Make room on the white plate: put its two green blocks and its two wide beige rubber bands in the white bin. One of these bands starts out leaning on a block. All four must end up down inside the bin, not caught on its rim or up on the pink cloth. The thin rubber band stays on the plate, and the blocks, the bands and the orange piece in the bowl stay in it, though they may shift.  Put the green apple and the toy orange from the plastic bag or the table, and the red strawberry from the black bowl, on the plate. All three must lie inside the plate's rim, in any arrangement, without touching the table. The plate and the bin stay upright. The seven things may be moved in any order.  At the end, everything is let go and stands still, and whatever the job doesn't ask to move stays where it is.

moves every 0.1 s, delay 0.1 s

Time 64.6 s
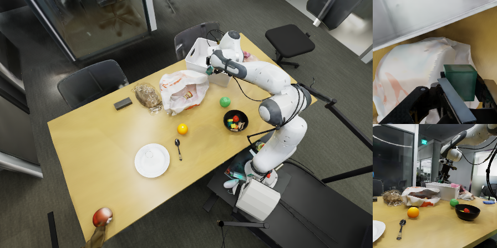C563 R543743476475596516569529434037e604665355

R541491576502493503490
R531509572501493503490
R522524568501494502490
R505544554500496501490
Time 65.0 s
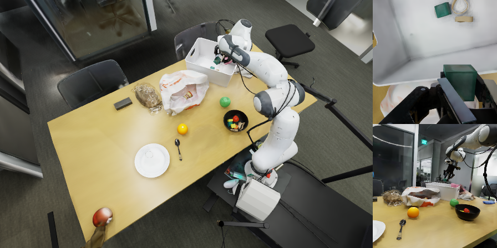C563 R556741497471594518572533439037e603672368

R492556543
R482562530
R477562524
R476561521
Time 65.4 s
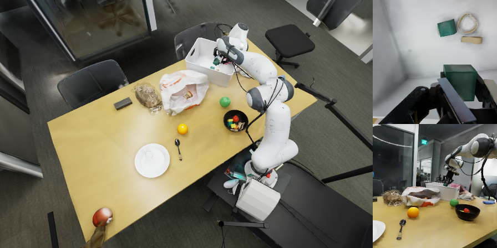C563 R556758508471594515574532441037e600683381

R477560519
R479556518
R480553517
R483543515
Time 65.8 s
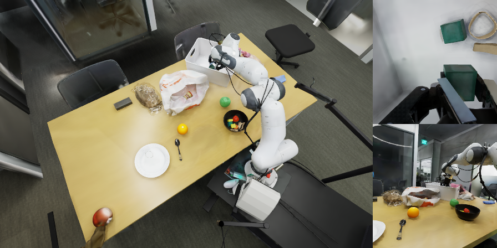C563 R550777512471595515574532441037e597692388

R485533513
R489521511
R491513510
R494505508502500501514
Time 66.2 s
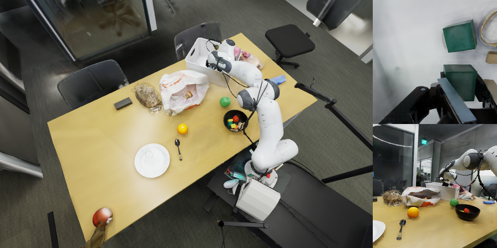C563 R546789514471595515574532441037e595699392

R495501506502500501514
R496499504502500501514
R497498503502500501508
R497498503
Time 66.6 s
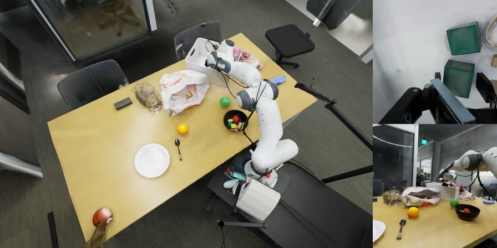C563 R545790515471594515574532442051e594701393

R497499502
R498500502
hold
hold
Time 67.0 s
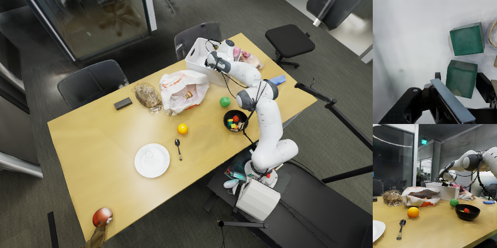C563 R545789516470594516574534442051e594701393

hold
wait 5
R505488497
R508476495
R516453490
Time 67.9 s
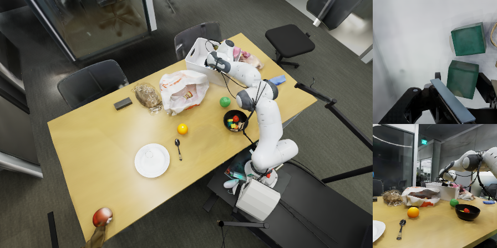C563 R545789516470594517574534442051e595700392

R523432485
R529418477
R533412470496500499500
R536413463496500498500
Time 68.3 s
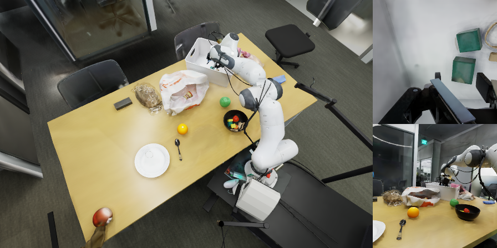C563 R548771517468593520573537443051e597693388

R537418458496500497500
R537437440494500494536
R537455425492500492536
R533486410490501489533
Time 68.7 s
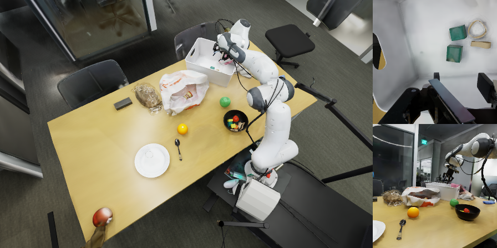C563 R557747509469593519574536444059e602680379

R529509401490502487523
R524528396490502487513
R521536395491502487500
R521539399493502488500
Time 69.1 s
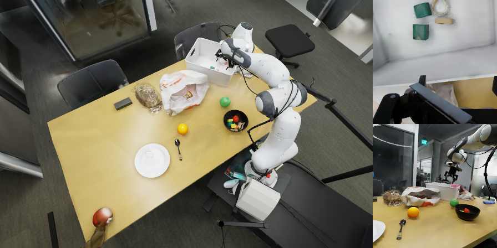C563 R563748487479597511578523441087e606668364

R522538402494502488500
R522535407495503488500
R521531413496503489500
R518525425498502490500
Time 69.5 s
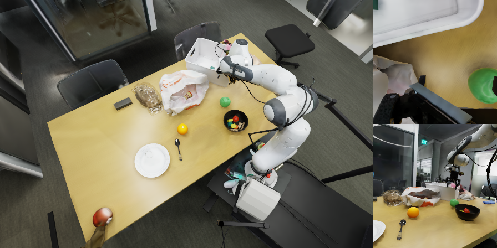C563 R567761461491600502579509440087e610662350

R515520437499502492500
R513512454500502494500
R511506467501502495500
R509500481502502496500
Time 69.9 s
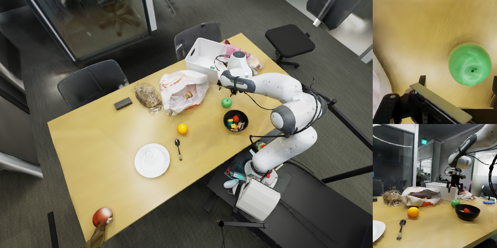C563 R570768444497600498580501440087e613659341

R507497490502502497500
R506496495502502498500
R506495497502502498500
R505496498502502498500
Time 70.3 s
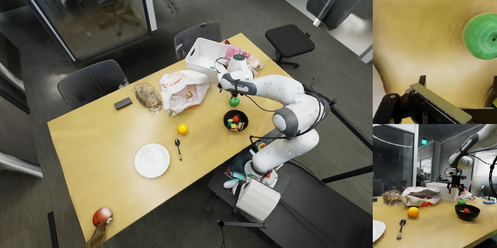C563 R571769440498600498580500440087e614658339

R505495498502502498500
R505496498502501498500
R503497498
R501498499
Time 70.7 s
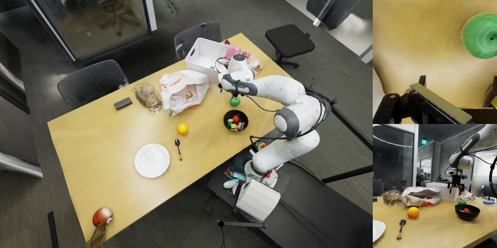C563 R572768440500600499579500439087e615658338

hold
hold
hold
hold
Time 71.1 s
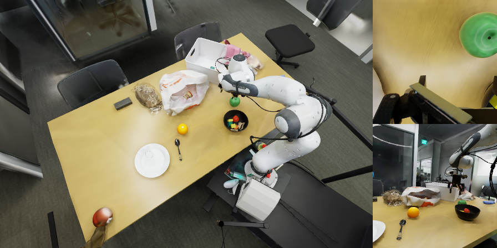C563 R572768440500600500579500438087e615658337

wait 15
R512499502
R523499502
R541500503
R555500502
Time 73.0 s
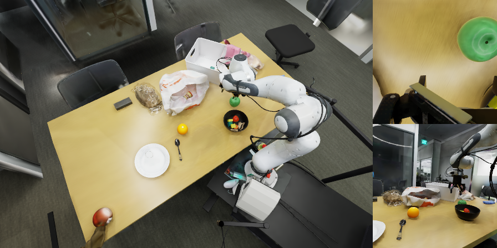C563 R575768441501600500578500438087e616658337

R550513498
R539524494
R521536491
R508545490
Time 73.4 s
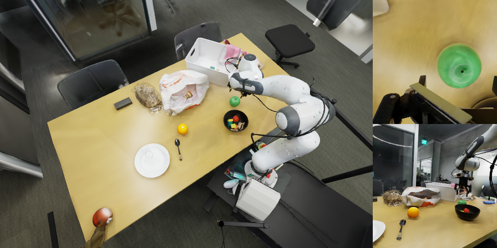C563 R589772444501600500578499437087e617658338

R502545492
R500543494
R500534495
R499526496
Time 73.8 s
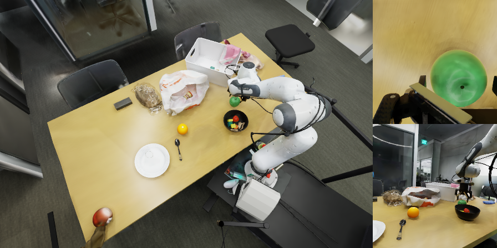C563 R591785442502600500578499438087e616659342

R499519496
R498515496
R498510496
R498506496
